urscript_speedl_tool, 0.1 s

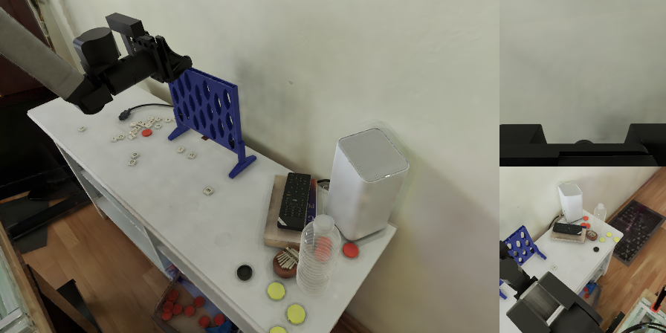R -177 323 713, 66 -7 75, 75 -1 -66, 27. Camera 585, -3 69 72, 100 5 0

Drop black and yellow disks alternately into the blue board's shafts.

speedl(in_tool([0.003, 0.000, 0.005, 0.00, 0.00, 0.00]), a=5)
rq_move(188)
